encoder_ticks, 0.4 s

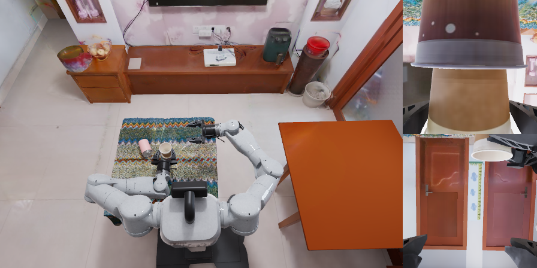R joints -32 -52 23 -73 -120 3 -59, 482 34 294, 0 99 -12, -100 0 0, 77. L joints 31 -34 27 -118 129 32 -76, 439 175 162, 99 1 -15, -1 100 -2, 68. Camera -163 -47 1362, 51 0 -86, -1 -100 -1
1687,1451,2305,1217,686,2085,1378,77,2401,1659,2359,709,3513,2408,1178,68

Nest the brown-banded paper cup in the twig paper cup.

1687,1451,2305,1217,686,2085,1378,79,2438,1627,2356,765,3527,2438,1179,66
